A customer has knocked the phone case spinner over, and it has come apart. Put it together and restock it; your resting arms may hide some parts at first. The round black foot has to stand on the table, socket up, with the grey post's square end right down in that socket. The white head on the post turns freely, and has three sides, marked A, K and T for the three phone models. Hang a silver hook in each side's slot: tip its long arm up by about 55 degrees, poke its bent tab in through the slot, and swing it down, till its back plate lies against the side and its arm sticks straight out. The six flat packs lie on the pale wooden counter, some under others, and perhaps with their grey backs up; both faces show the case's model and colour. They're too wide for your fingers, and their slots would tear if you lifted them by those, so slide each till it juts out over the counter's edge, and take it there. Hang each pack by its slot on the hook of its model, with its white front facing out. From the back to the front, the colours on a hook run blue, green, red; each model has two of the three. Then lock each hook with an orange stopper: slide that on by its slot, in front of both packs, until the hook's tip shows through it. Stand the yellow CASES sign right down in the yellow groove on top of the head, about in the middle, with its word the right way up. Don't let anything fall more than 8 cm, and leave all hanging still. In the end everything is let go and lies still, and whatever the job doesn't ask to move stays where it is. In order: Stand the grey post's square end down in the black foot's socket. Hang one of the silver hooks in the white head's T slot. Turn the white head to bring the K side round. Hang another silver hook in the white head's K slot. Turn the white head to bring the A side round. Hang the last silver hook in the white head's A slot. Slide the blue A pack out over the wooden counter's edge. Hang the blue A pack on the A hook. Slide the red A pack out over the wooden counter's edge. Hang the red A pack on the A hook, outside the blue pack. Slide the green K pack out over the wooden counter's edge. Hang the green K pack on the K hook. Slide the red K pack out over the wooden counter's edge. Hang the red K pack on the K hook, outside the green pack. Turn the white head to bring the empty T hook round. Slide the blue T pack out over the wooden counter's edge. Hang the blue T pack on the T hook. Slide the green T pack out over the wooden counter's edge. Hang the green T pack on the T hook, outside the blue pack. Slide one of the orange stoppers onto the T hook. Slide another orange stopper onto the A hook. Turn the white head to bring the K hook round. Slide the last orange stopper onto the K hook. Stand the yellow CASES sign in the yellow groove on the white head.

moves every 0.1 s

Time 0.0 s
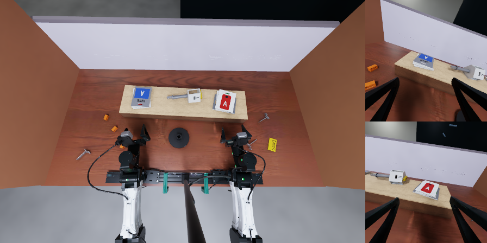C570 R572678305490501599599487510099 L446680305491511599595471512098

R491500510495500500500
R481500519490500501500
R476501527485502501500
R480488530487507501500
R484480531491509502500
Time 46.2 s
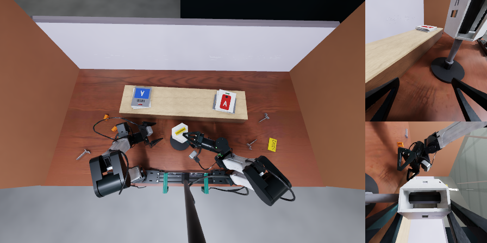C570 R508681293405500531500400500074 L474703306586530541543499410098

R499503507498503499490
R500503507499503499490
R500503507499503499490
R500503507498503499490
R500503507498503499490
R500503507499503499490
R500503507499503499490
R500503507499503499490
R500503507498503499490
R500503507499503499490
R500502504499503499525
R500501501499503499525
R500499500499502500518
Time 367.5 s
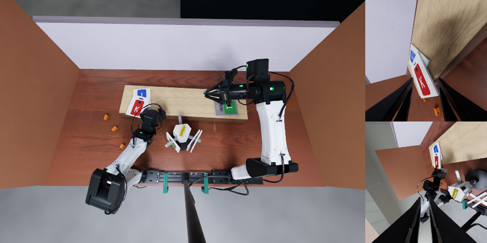C570 R529627323411541518536589474016 L459695331479556580528582450044

L480523476508506527500
L477523476507505527500
L475521474506504527500
L477515481504502523500
L479511490501500519500
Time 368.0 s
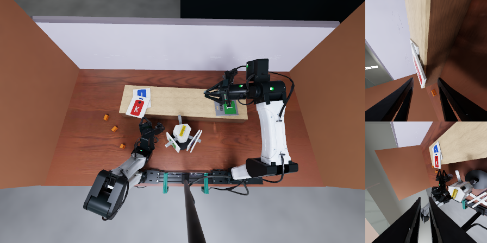C570 R529627323411541518536589474016 L453702322475536590499593462044

L483506504500499513500
L485505512498497509500
L488503516498498505500
L491497521500499503500
L494490527503499501500
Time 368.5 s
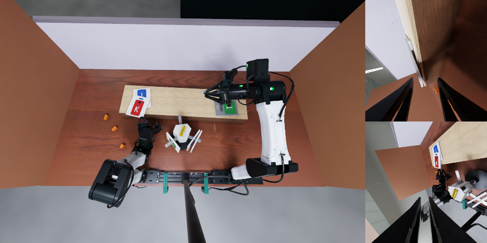C570 R529627323411541518536589474016 L447705324471536589491591460044

L496488528504499500500
L497490522503499500500
L496491520503499500500
L496491519503499499500
L496492519503499499500
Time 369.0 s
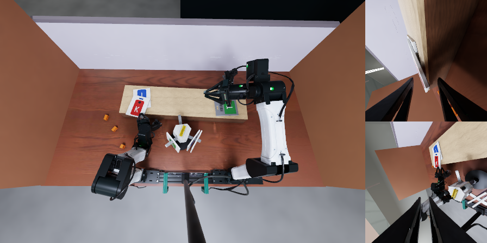C570 R529627323411541518536589474016 L447704329471535589490591461044

L497493515503499499500
L497496511
L497498508501498500500
L496501505
L496501504
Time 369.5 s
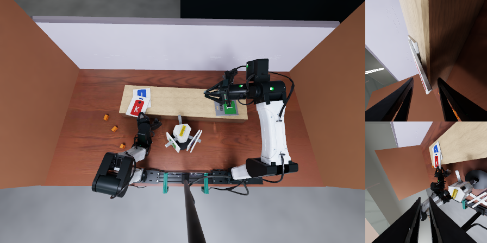C570 R529627323411541518536589474016 L447704330472535589490592461044

L496501504
L496500504
L496500505
L496500505
L496500505
L496500505
L496500505
L496498505
L497496505
L498495504
